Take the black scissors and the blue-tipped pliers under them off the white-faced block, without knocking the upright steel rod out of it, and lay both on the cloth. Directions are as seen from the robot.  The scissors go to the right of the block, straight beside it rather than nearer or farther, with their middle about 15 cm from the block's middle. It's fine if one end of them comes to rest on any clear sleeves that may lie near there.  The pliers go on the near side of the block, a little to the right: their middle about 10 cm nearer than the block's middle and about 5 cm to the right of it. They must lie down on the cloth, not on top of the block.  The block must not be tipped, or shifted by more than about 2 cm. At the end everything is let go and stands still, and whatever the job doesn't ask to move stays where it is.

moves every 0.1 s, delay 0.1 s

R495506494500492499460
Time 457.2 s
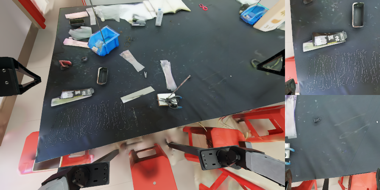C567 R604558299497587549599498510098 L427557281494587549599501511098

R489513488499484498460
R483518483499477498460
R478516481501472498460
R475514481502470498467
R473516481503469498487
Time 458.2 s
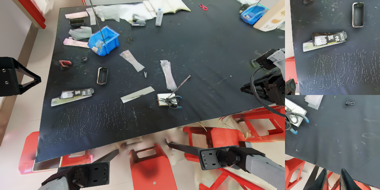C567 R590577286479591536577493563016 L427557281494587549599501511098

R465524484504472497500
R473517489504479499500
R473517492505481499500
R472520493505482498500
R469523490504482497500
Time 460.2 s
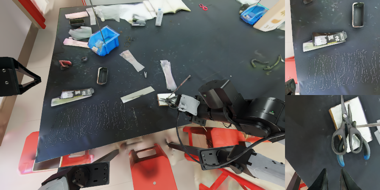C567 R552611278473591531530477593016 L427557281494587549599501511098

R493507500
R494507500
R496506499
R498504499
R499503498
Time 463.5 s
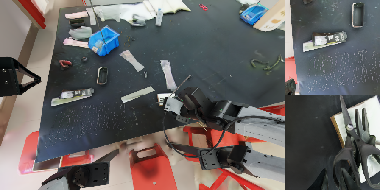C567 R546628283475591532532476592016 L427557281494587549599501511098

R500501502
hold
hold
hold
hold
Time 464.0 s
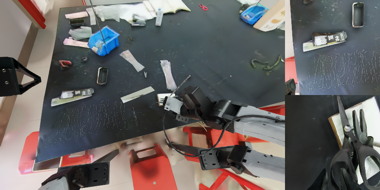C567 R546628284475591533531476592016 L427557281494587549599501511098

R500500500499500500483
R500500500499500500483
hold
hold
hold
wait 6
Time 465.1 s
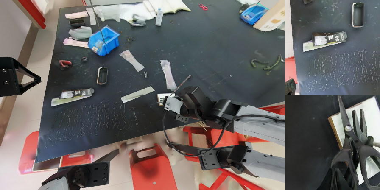C567 R546628284475591532531476592003 L427557281494587549599501511098

hold
hold
R501494498
R502487497
R502476494
R503466492
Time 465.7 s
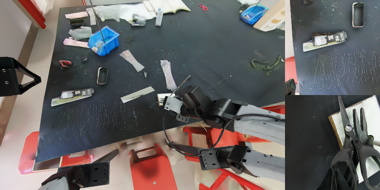C567 R547626282478593530531478592003 L427557281494587549599501511098

R510452494502500503497
R518443495502501504497
R535446499500500504497
R547453501497499504497
R549475503495497504497
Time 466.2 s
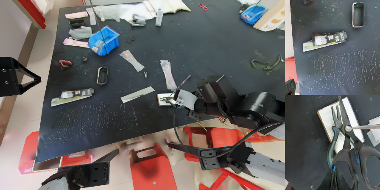C567 R558608285476591534537477590003 L427557281494587549599501511098

R541491503494493504497
R533500504495490505497
R515499502498490505497
R510505507500490505497
R508512512501490506497
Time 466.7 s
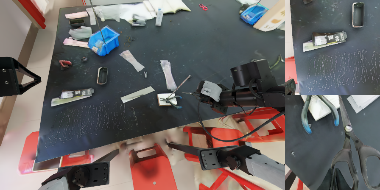C567 R575608288474593525538486591003 L427557281494587549599501511098

R516519519500493506497
R510515515502494505497
R505520513502493505497
R503524514503493506497
R506531517502494506497
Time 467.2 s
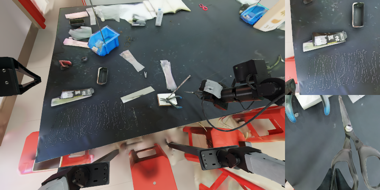C567 R582616294471593522537490592003 L427557281494587549599501511098

R504523514503495505497
R499519512504495504497
R496516511505495504497
R497519508504496504497
R497516505503497504497
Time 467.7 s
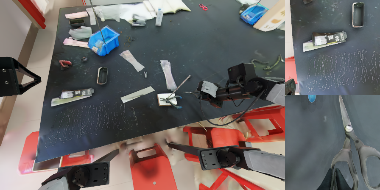C567 R586626298469593520535491593003 L427557281494587549599501511098

R495512504503497504497
R494510504504497504497
R494510502503497503497
R494510499502498503497
R494507500502498503497
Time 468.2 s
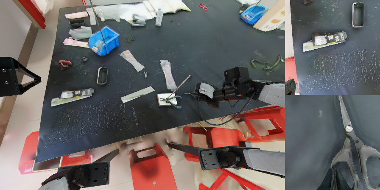C567 R586631299468592521535490593003 L427557281494587549599501511098

R494507500502498503497
R494508499502498503497
R494509498501498503497
R494506497501498503497
R495505497500498503497
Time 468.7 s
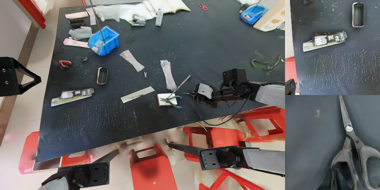C567 R586633300467592523535489593003 L427557281494587549599501511098

R496505495
R496504495
R496504494
R496504494
R496504494
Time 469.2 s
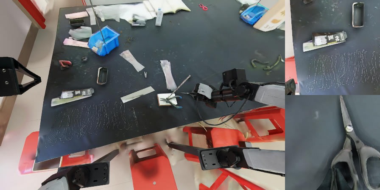C567 R585633300466591524534489593003 L427557281494587549599501511098

R497503495
R498502496
R499501496
R500501496
R500501497
R500501497
R500501497
R500501497
R500501497
R500501497
R501501498
R500501498
R501501498
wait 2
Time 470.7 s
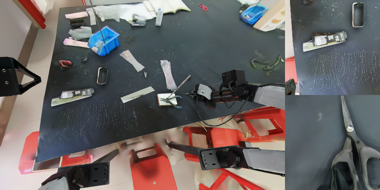C567 R585634299465591523534489594003 L427557281494587549599501511098

R501501499500500499515
R501500499500500499515
R501500501501500499511
R500497507
R500497507
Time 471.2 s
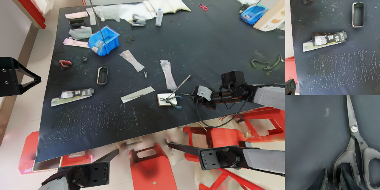C567 R585635297465591520533492594017 L427557281494587549599501511098

R500497507
R500497507
R500497507
R500497506
R500497505
R500497505
R500497505
R500497505
R500498504
R499498503
R499498502
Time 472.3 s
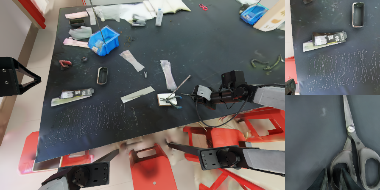C567 R585635298466592522533489594017 L427557281494587549599501511098

R498498500
R498498500
R498498500
R499498500
R498498500
R498499500
R499499499
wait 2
R500490499
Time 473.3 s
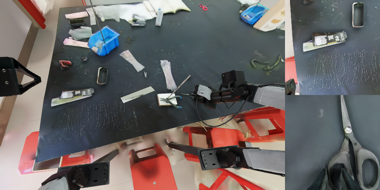C567 R585634299466591523533489594017 L427557281494587549599501511098

R500481499
R500466496
R500456492
R491466478498501499500
R481480466497501498500
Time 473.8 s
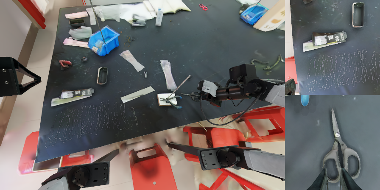C567 R585620300466590528533484593017 L427557281494587549599501511098

R475494456495501497500
R486505464494503496500
R486508471495505494509
R482508478497506493509
R477507478498505493505
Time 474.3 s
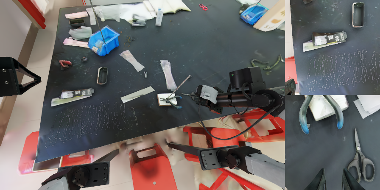C567 R572616288465590525529484594025 L427557281494587549599501511098

R483505483499506494500
R490506491499508494500
R493507496500508494500
R493507498500507494500
R495506501501506495500
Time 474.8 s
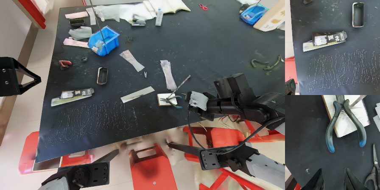C567 R563615282469592525529484594025 L427557281494587549599501511098

R496505503501505496500
R497504506502505496500
R496503506502504496500
R494502507503503496500
R494501508503503497500
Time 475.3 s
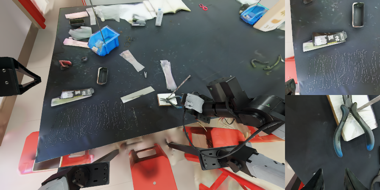C567 R559616280471593525530484594025 L427557281494587549599501511098

R496501509503503497500
R499501509503504497500
R501501510503503498500
R501501509503503498500
R502501509503502498500
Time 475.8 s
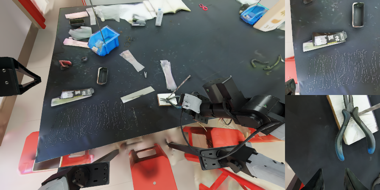C567 R558616280472593525531484594025 L427557281494587549599501511098

R502502509503502498500
R501501508502502498500
R501501506
R501500504
hold
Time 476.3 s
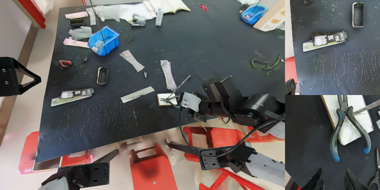C567 R558616282474593528532481593025 L427557281494587549599501511098

hold
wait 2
R497511502
R495519504500502500500
R495521503
R497523501
